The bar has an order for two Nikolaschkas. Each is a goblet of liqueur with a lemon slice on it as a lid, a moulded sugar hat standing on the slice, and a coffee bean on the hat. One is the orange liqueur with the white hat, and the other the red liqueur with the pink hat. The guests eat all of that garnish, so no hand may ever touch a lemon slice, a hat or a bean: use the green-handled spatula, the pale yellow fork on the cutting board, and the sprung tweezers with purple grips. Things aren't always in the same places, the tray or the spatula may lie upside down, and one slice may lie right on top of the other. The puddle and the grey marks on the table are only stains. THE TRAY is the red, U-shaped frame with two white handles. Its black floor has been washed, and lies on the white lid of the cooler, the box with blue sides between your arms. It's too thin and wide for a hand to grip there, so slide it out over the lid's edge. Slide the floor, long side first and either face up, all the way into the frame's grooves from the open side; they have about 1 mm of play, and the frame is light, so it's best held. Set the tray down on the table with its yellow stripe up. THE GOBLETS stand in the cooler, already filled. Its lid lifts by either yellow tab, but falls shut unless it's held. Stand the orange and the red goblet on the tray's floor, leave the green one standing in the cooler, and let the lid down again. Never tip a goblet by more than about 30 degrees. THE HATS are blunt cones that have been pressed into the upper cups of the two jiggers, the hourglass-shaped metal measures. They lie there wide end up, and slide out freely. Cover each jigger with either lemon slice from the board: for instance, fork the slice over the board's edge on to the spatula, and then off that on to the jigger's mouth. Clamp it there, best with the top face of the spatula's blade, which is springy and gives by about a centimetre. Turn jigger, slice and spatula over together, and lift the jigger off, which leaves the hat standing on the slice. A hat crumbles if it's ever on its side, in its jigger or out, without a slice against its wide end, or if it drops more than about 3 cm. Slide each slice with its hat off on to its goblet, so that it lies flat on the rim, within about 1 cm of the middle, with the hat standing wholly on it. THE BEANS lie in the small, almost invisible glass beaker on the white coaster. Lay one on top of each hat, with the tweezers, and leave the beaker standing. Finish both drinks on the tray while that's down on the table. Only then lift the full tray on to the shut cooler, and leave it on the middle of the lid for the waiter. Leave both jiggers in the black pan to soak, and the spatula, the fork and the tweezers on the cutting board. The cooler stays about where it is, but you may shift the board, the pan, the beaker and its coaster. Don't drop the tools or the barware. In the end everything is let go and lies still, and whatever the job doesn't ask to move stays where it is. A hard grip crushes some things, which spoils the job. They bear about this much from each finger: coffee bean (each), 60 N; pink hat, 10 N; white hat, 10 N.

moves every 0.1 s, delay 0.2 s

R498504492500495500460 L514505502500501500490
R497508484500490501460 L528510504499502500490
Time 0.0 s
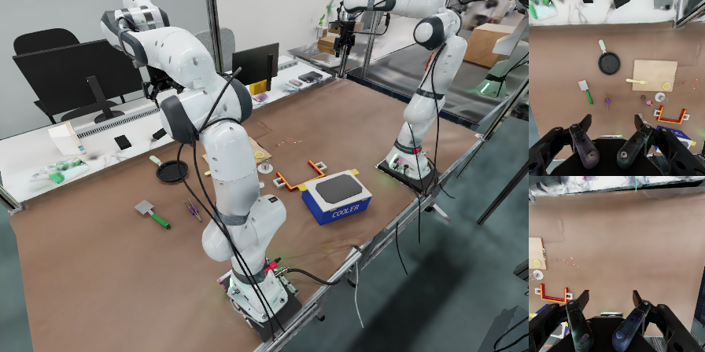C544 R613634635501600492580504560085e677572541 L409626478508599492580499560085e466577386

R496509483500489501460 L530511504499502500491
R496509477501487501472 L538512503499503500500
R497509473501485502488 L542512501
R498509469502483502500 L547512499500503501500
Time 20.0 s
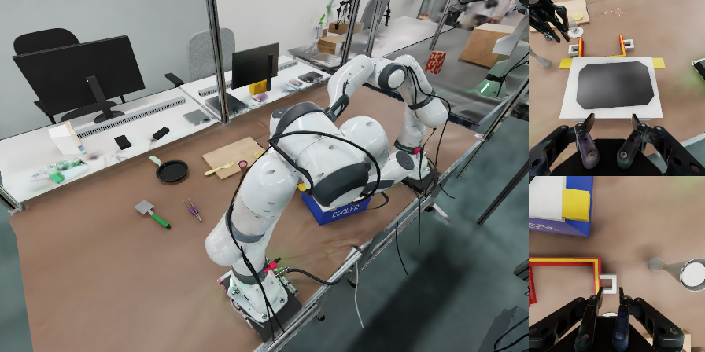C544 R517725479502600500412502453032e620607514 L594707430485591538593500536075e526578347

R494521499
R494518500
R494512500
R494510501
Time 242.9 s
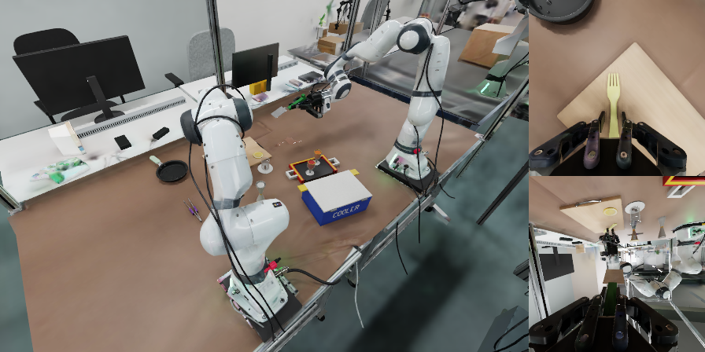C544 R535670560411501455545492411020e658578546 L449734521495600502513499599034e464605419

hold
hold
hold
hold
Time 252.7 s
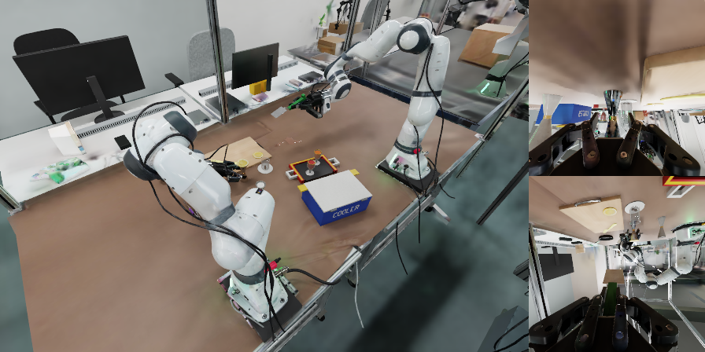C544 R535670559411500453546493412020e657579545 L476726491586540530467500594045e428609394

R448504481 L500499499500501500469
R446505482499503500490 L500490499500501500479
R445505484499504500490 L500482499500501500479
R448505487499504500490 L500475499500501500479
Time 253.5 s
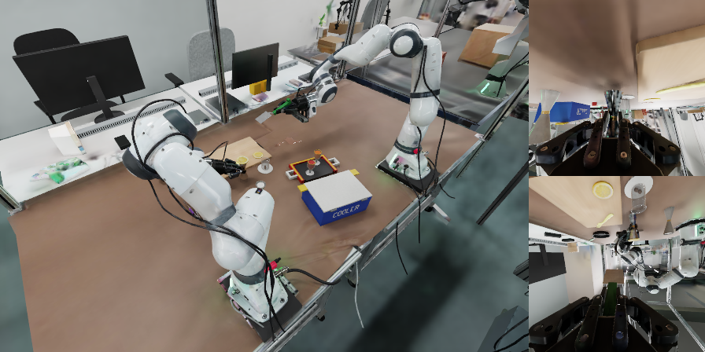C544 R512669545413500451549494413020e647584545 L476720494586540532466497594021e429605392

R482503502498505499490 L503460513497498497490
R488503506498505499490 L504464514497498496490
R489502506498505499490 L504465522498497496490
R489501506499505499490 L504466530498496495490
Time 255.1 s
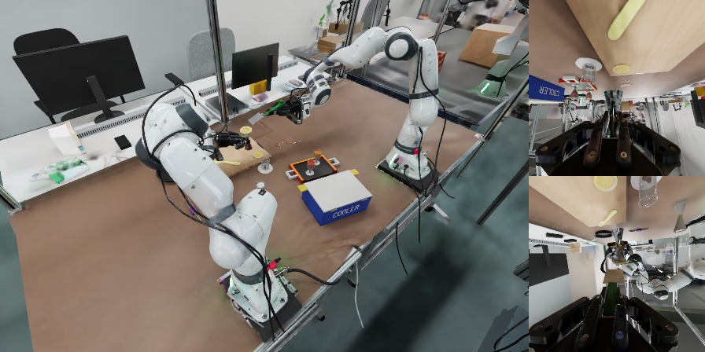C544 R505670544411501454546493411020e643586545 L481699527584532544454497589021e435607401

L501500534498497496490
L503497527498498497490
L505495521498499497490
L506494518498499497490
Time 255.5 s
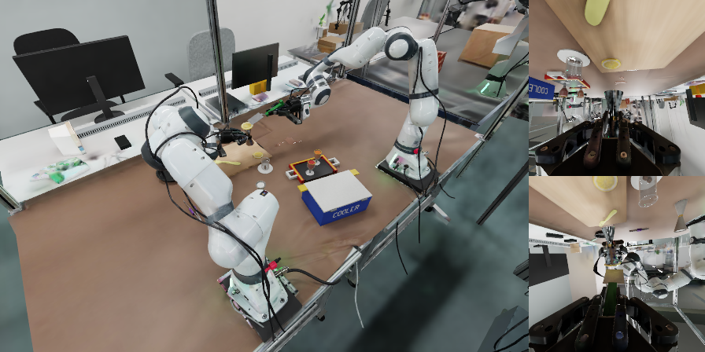C544 R505670544411501454546493411020e643586545 L482698535583530547452497588021e435611405

L504496516497499497490
L504496515497499498490
L505495515498499498490
L506493514498499498490
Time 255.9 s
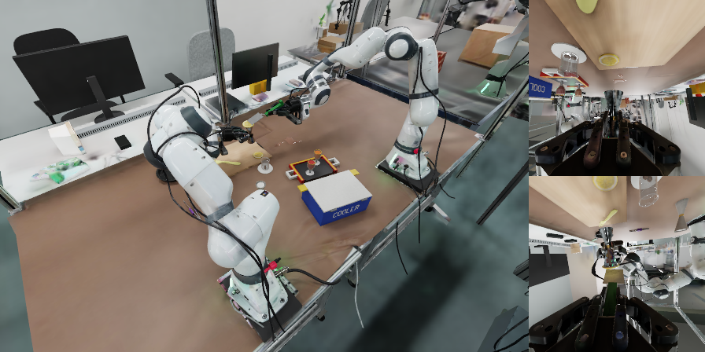C544 R504670544411501455545492411020e643586545 L484697537583530547452498588021e436611406

L507492514498499498490
L505493513498500498490
L503495512497500498490
L501496511497499498490
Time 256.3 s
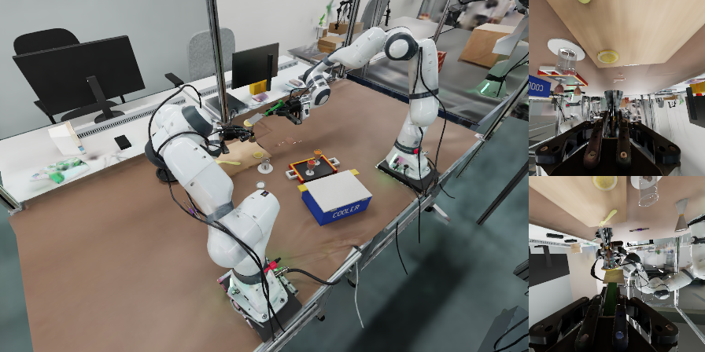C544 R504670544411501455545492411020e643586544 L486695538583529547452497588021e437611407

L500497510497500498490
L500497509
L500497509
L500498509
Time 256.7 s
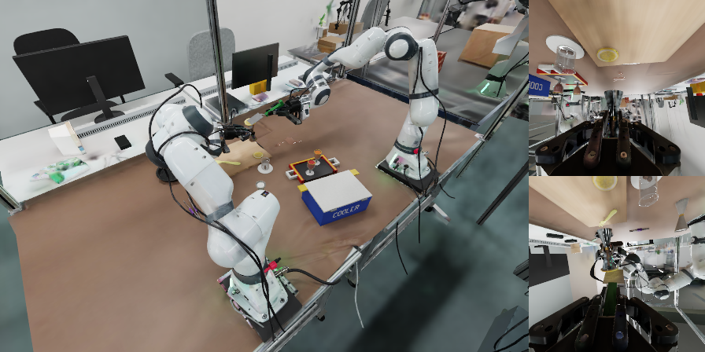C544 R504670544411501455545493411020e643586544 L486695538583529547452498587021e437611407

L501498509
L501498509
L501498509
L500498509
L500498509
L500499507
L500501505
L500502505
L500502505
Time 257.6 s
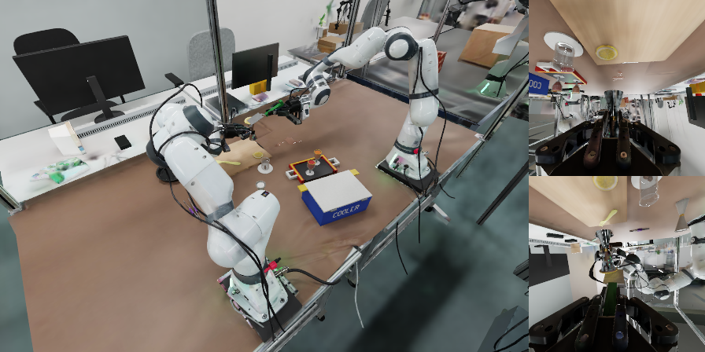C544 R504670544411501455545493411020e643586544 L486694539583529547451499587021e437611407

L500502505
L499502505
L499502505
L500501504
L500501503
L500501502
L500502502
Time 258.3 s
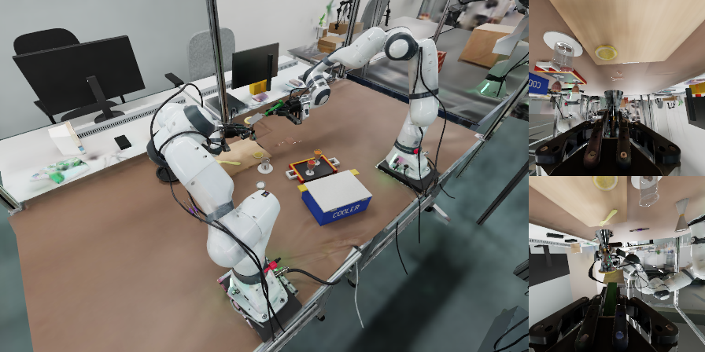C544 R504670544411501455545493411020e643586544 L486694540583530547451500587021e438612408

L500502502
L500502502
L500501502
L500501502
L500501502
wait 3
L500502501
R501500500 L500503501501501498490
L500503501
L500502500
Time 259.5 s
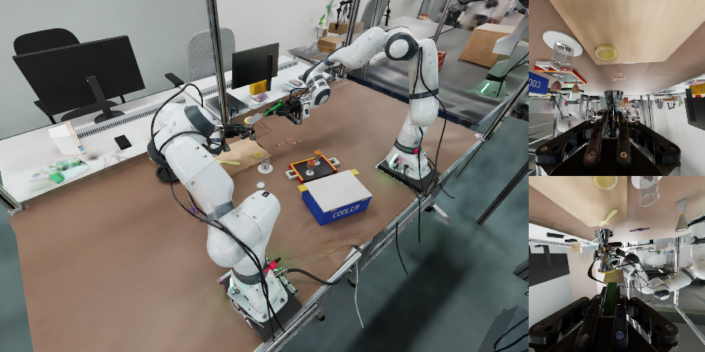C544 R504670544411501455545493411020e643586544 L486694541583529547451500587021e438612408

hold
hold
hold
hold
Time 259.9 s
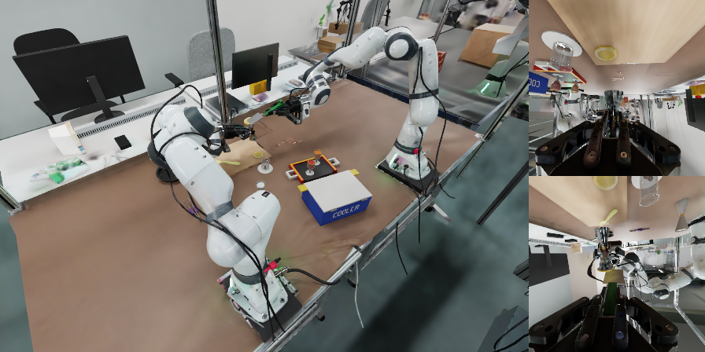C544 R504670544411501455545493411020e643586544 L486695541584528547451501587021e437613409

hold
hold
R502503500
R502506500
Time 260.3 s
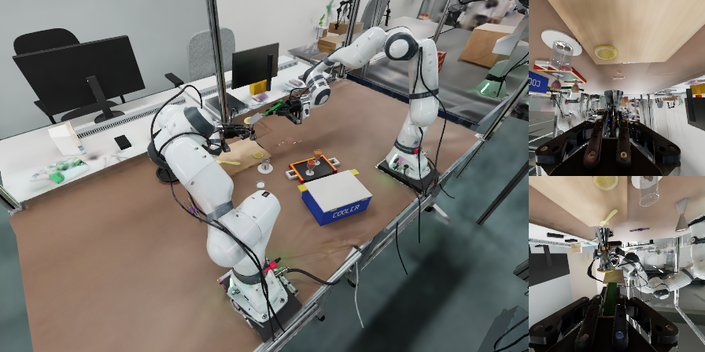C544 R504670544411501455545493411020e643586544 L486695541584528547451501587021e437613409

R502510500
R501512501
R500511501
R500512501
R499511501
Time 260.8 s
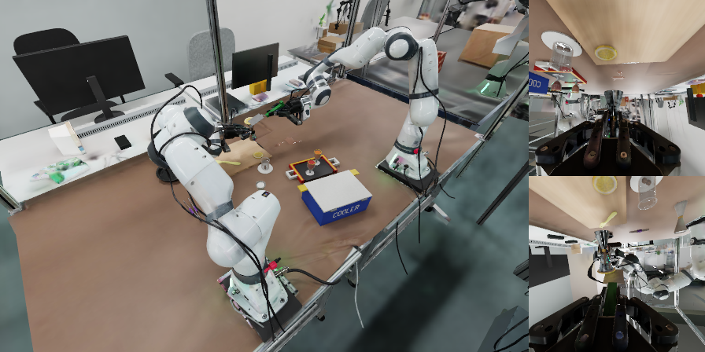C544 R505672544411502455545493411020e643586544 L486695541584528546452500587021e437613409

R498510501 L499498501
R498509501501499503490 L498498502502500501490
R498509501504499504490 L498497504505500502490
R498509501508499506490 L497496506509500504490
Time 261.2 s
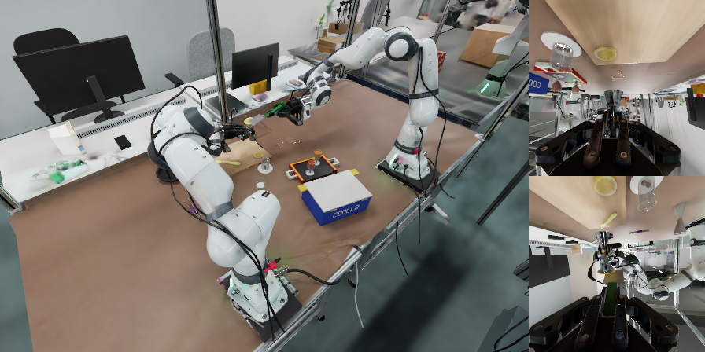C544 R506672544411502455545493411020e643586545 L486695541584528547452500588021e437614409

R498510501511499507490 L496496509512499506490
R497509502515499509490 L495494512516499508490
R497509502518499511490 L494492516519498509490
R497509502520499512490 L493489518522498510490
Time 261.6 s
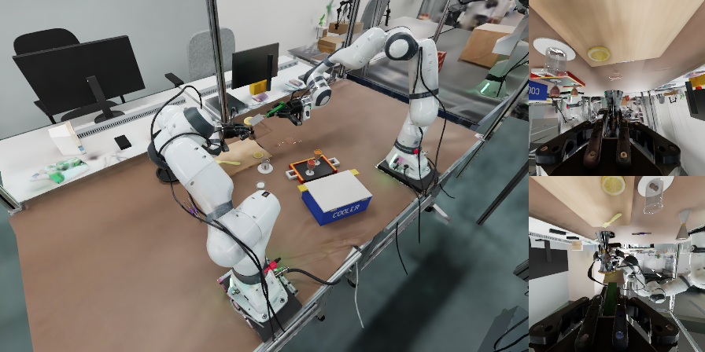C544 R506672544411501455545506411020e643586545 L485695542583528548454487588021e437614409

R497510501522499512490 L493487518523497510490
R497510500522499512490 L493486517523497509490
R496509499522499512490 L494485516523497509490
R496509499522499512490 L494484515523497509490
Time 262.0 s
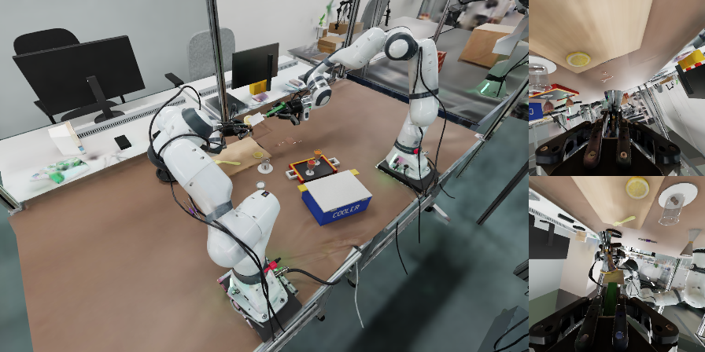C544 R506672545411501455543531415020e643586545 L483692546580526553458461582021e436615408

R496509500523499512490 L495483515523497509490
R496508501523499513490 L496482514523496509490
R496508501522499513490 L496481513523496509490
R496507501522500513490 L497481512523497509490
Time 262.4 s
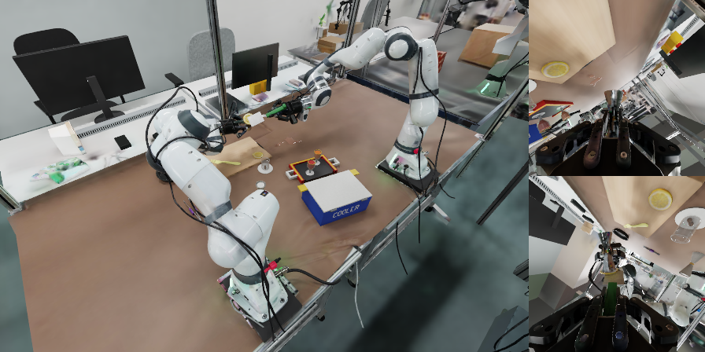C544 R506673544411501455538556426020e643586544 L481688550578522559465438570021e434617408

R496508501522500512490 L498481510523497509490
R495508501522500512490 L498481508523497509490
R495507502522500512490 L499481508523497508490
R495506502522500513490 L500480506522497508490
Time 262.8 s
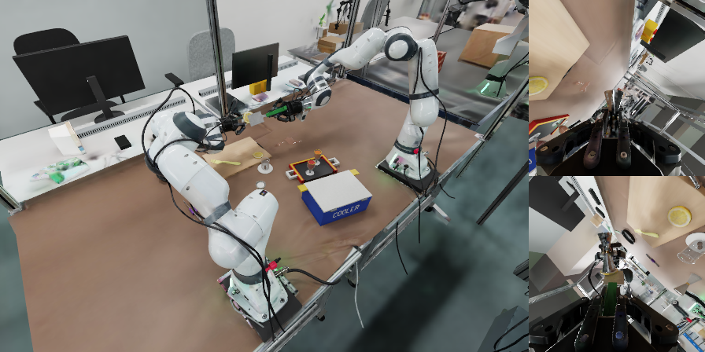C544 R506673544411501455530576442020e643587544 L479683553576515563473419552021e432618406

R495506502522500513490 L500480505522497508490
R495505503522500513490 L501480504522497509490
R495505503523500513490 L502480503522497509490
R495505503523500513490 L503480501522497509490
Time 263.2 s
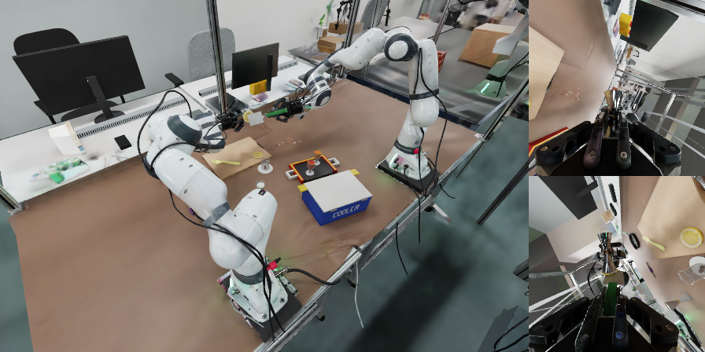C544 R506673544411501454520591463020e642587543 L478678554575508566483406530021e429621405

R495505503522500513490 L503480499522497509490
R495504503522500513490 L504481497522497509490
R495504503522500513490 L506481495522498509490
R495504503522500513490 L508482493522498509490
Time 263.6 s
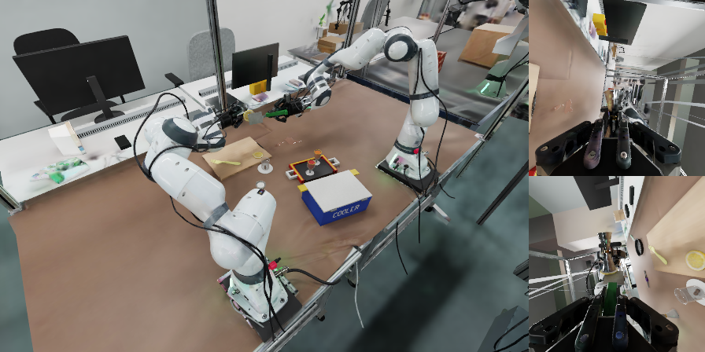C544 R506673544411501454509599486020e642587542 L478672555574500567495400505021e427623403

R495503502522500513490 L509483491522499509490
R495503502522500513490 L511483488522499509490e492502490
R495502501522500513490 L512484485522500509490e492502490
R495502501522500514490 L513484483522500509490
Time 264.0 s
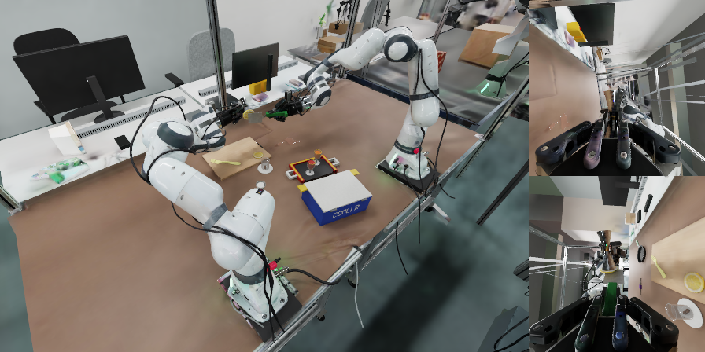C544 R506674544411502454497599510020e642587542 L478666555574492567507402481021e425625402

R495501500522500514490 L514484482522500509490
R496501500522500514490 L515485481522500509490
R496501500522500514490 L516486480522500509490
R496501500522500514490 L516488479522501509490
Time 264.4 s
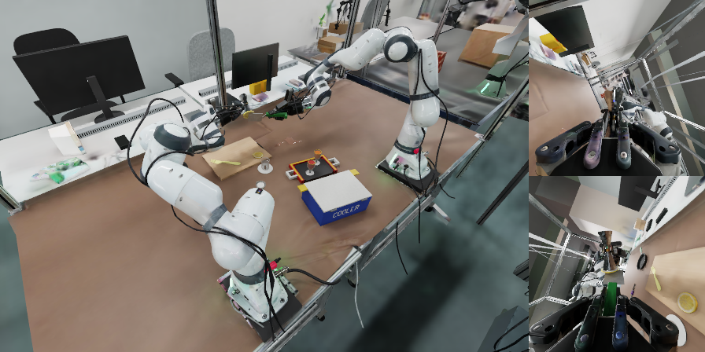C544 R506674544411502455485593534020e642586541 L479661552575485564519411458021e423626400

R496500499522499514490 L517489478522501510490
R496500499522499514490 L518491477522501510490
R496500499522499514490 L518492476522501511490
R496500499522499514490 L519493475522501511490
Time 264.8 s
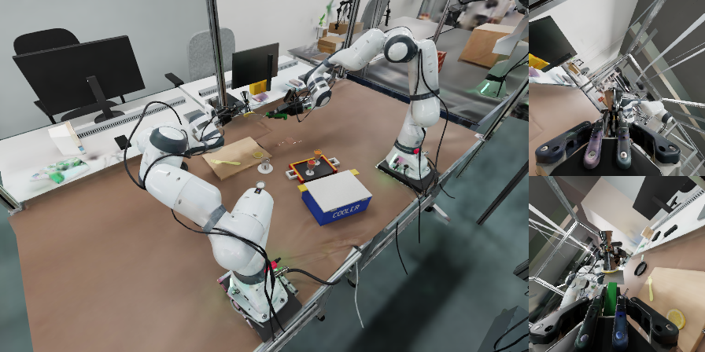C544 R506675544411502455474579555020e641586541 L480657549577479560528427438021e421628398

R496500498522499514490 L519494475522501511490
R495500498522499514490 L519495474522501511490
R495499498522499514490 L519496474522501510490
R495500498522499514490 L519497475521501510490
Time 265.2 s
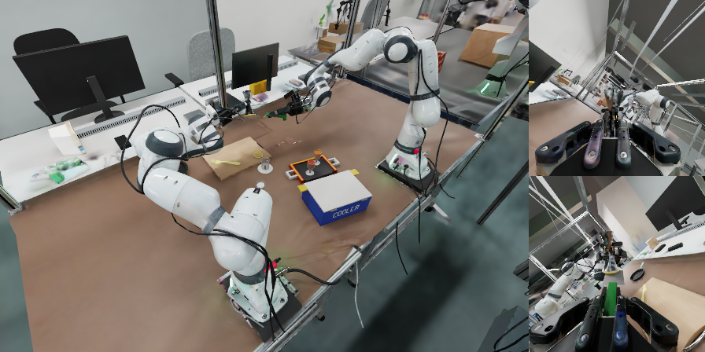C544 R506675545411502455465560572020e641586540 L483655544580475555536448423021e420630396

R495500498522499514490 L518499476521501510490
R495500498515499511490 L516500480515501507490
R495500498514499510490 L515501482514501507490
R495500498513499510490 L515501482513501507490
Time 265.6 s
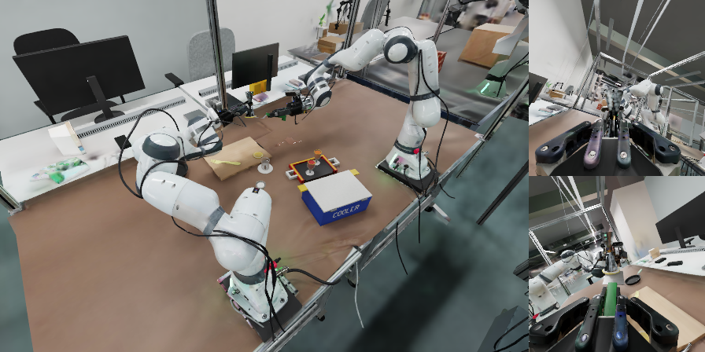C544 R506675545411503455459538583020e641586540 L485654540583472549541470414021e418632395

R495501497513499510490 L515501483513501507490
R495501497513499510490 L515502483513501507490
R495501497514499510490 L515502482514501507490
R495501497512499509490 L514503484512501505490
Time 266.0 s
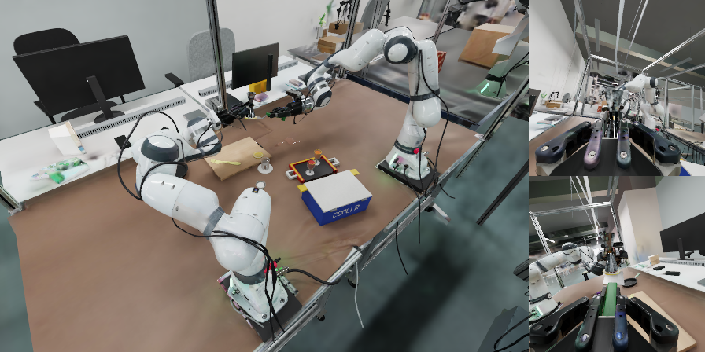C544 R506676545411503455457522587020e641586539 L486654537585473544542486410021e418633394

R495501497510499508490 L513502485510501504490
R495500497506498506490 L512502488506501502490
R494500497502498504490 L511501490503501501490
R494500497501498504490 L510501491
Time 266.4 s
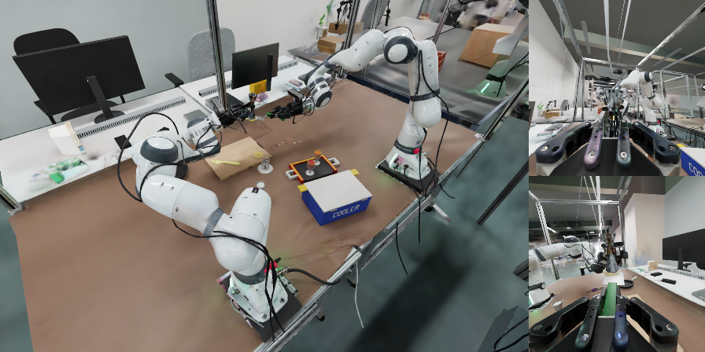C544 R506676545410503456456509589020e641586539 L488654535587472541542499409021e417634394

R494500496500498503490 L510500492
R494500496500498503490 L510501492
R494501496500499503490 L509501492
R494501496500499503490 L509501492
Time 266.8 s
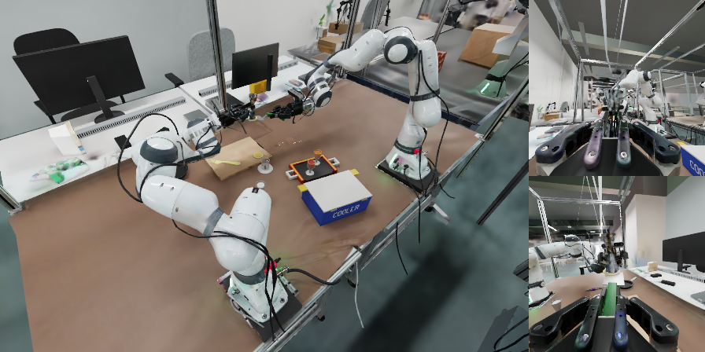C544 R506676545410503455456508589020e641586539 L488654535587472540542500409021e417634394

R494501496500499503490 L509501492
R495501497499498503490 L510501492
R495500497499498503490 L510501492
R495500497 L509502493
R494501497 L508502494
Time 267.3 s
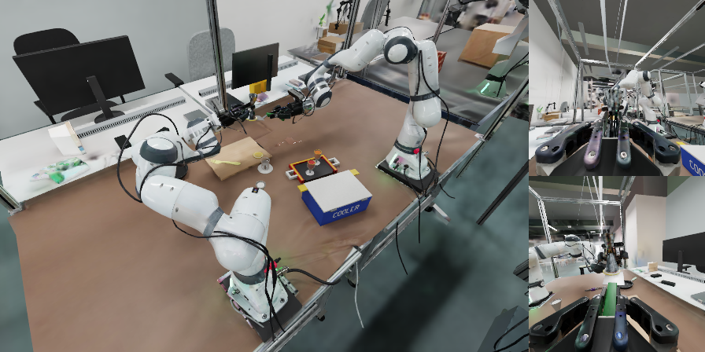C544 R506676545411502455456508589020e641587539 L488654534587472540542501409021e417634394

R494501498 L508502494
R494501498 L508502494
R494500498 L508502494
R494500498 L508502494
R494500498 L508502494
R494500498 L507502495
R494500498 L504501498
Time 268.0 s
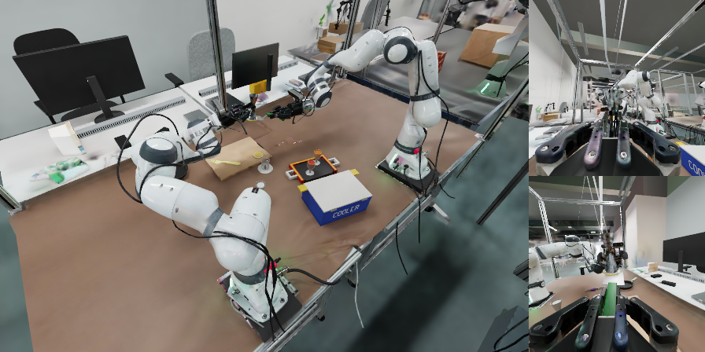C544 R506676545411502455456508589020e640587539 L489654533588472539541501409021e417634393

R494501498 L502501500
R494501499 L500501502
R494500500 L500502503
R495499500 L499502503
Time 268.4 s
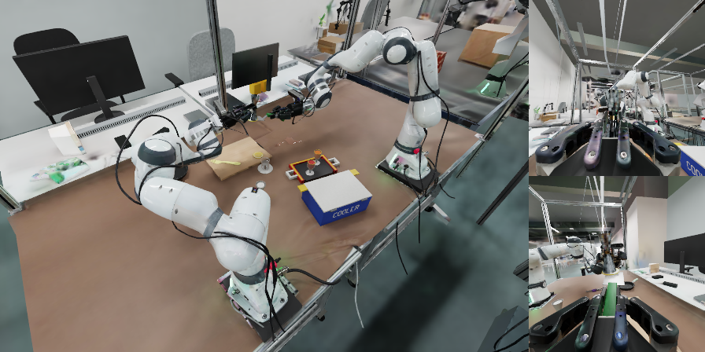C544 R506676544411500454454508589020e640587539 L490654532588472539541500409021e416635393

R496499501 L500502503
R498499501 L500502503
L500502504
L500501504
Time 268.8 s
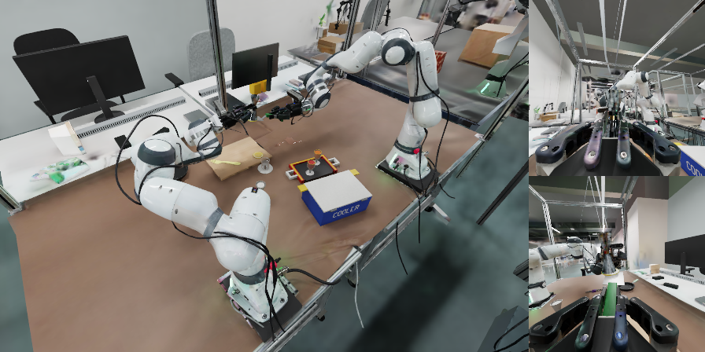C544 R505676544411500454454507588020e639588539 L490654532588472539541500409021e416635392

L500501504
L500501503
L500502503
L500502503
L500502503
L500501503
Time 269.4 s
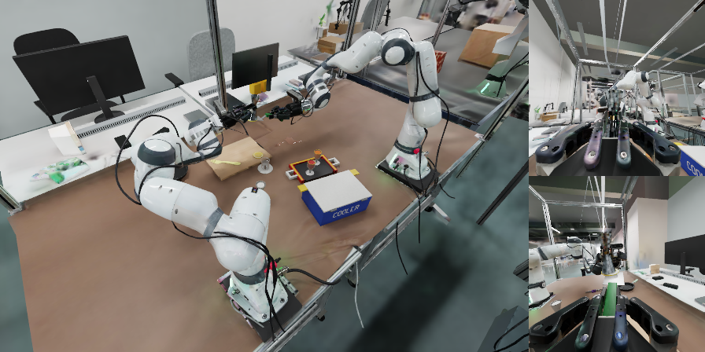C544 R505676544411500454454507589020e639588539 L490654532587472539541500409021e416635392

L500501503
R501498500502501497490 L499501502500499499490
R501495500504501494490 L499501502501499498490
R501492500506501492490 L498500501501499497490
R503487498508500490490 L498499501501500496490
R505485497508500489490 L497498501502500495490
R508485496508499487490 L496497500502500495490
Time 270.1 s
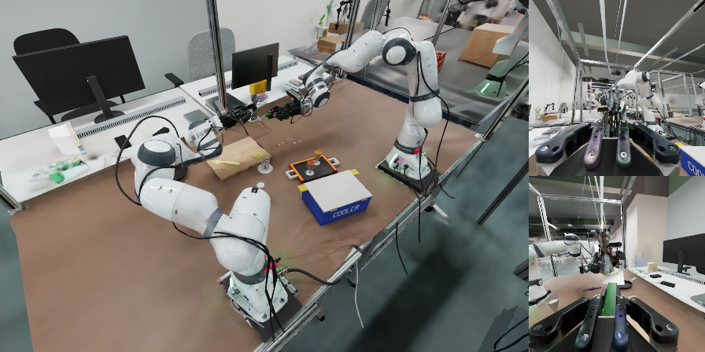C544 R503675545410505456457505590020e640587537 L490655532587471540542500409021e416636393

R509486496508499487490 L495496500503500495490
R509486497508498487490 L495496500503500494490
R509487497508498488490 L494495499503500494490
R508487498508498488490 L494495500503500494490
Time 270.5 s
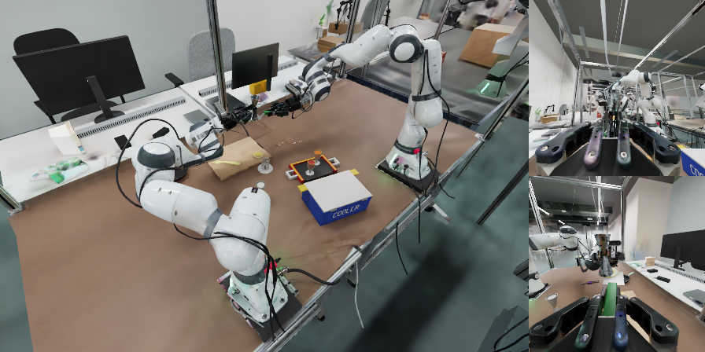C544 R504672545411518458458502591020e644583534 L490655532586468540542500409021e415639392

R508488498507499488490 L493495500503500494490
R508487498507499489490 L492496500503500494490
R507490499505499492490 L493493501502500495490
R507492499504499495490 L493490502501500496490e503495504
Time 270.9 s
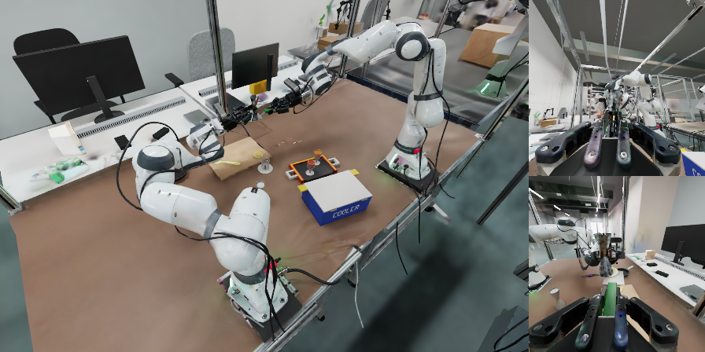C544 R504669544413530460458500591020e648580532 L490655531585464539542501409021e415641392

R507495500502499496490 L493484503501500497490e503489503
R507496501502499497490 L494479503
R507497501501499497490 L494476503
R507497501502499496490 L495475503
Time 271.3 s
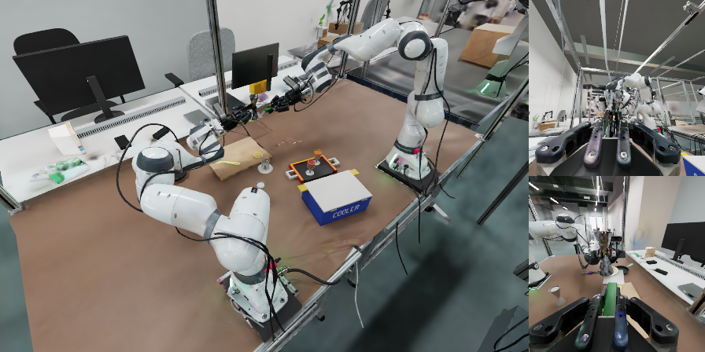C544 R504668544414532461458499591020e649580531 L490652531584461538542501409021e415642392

R507499501502499496490 L496477503
R507500501502499496490 L497483502
R507500501502499496490 L497485502
R507500501502499496490 L498486502
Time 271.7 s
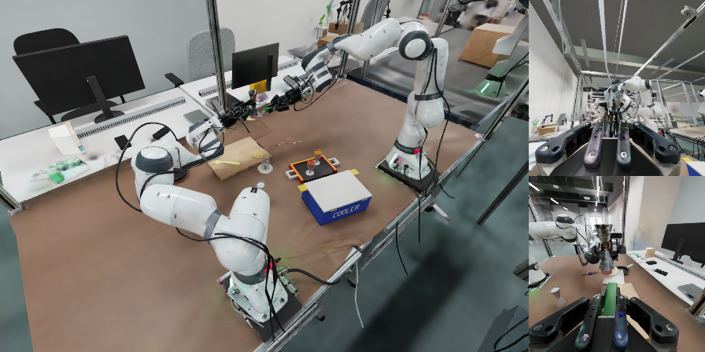C544 R504667544414532461458499591020e649579531 L489647531583459538542502409021e415641392

R507500501502499496490 L498485502
R507500501502499496490 L498484502497501500490
R507501501502499496490 L498485502497501500490
R506500500502499497490 L498488501496501500490
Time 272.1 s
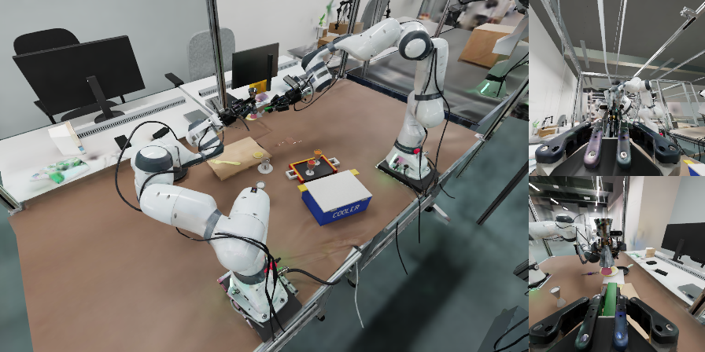C544 R504667544414532460458499591020e649579531 L489644531583459538543503410021e415640391

R505500500 L499491501496501500490
R505501499 L499493501496501500490
R505502499 L499494501496501500490
R505503499 L499494501496501500490
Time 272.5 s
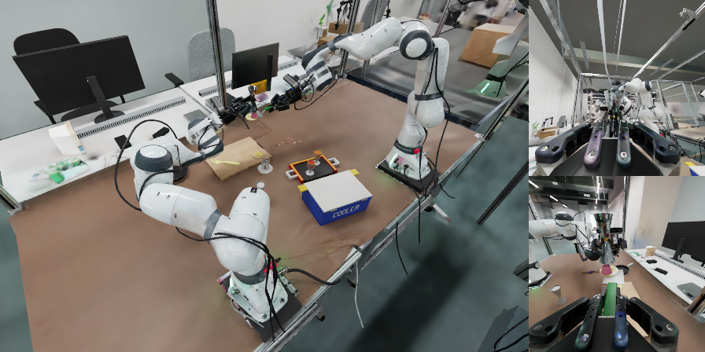C544 R505667544415534461458499591020e650579531 L489643531583459538543504410021e415639391

R505502499 L499494501496501500490
R505503499 L499494501496501500490
R505502499 L500496500496501501490
R505502499 L501499499497502502490
R505502499 L502501499498502502490
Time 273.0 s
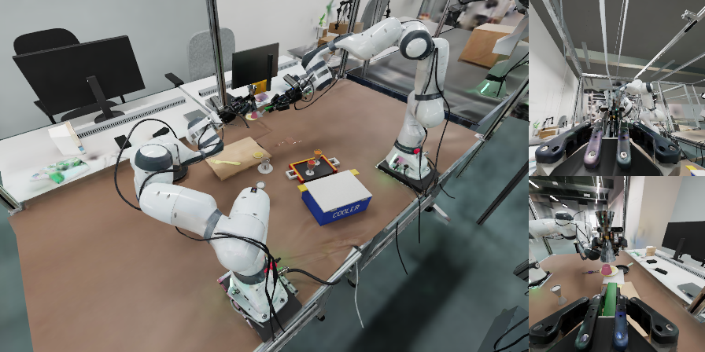C544 R505667544415534461458499591020e650579531 L488641532582458539543501410021e415638391

R505502499 L502502498
R505502499 L502502498
R504502499 L502501498
R504501499 L501501499
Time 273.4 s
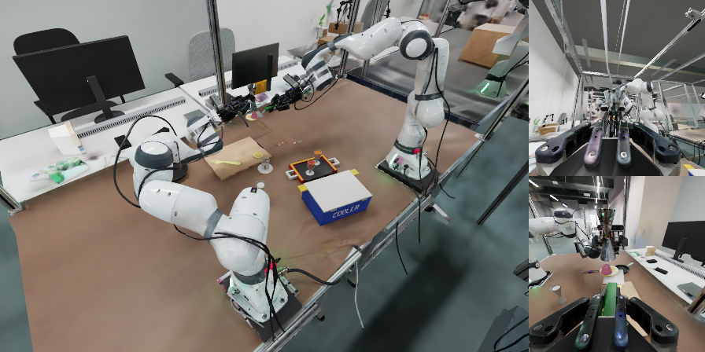C544 R505667545415535460457499591020e650579531 L488641532583460539543500410021e415636391

R504501499
R503502499
R503502499
R503502499
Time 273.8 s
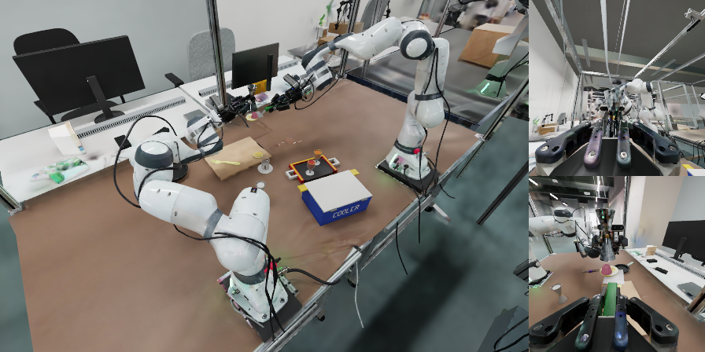C544 R505667545415535460457499590020e650579531 L488641532583460539542500409021e415636391

R503502499
R503502499
R503502499
R503501499 L501500502
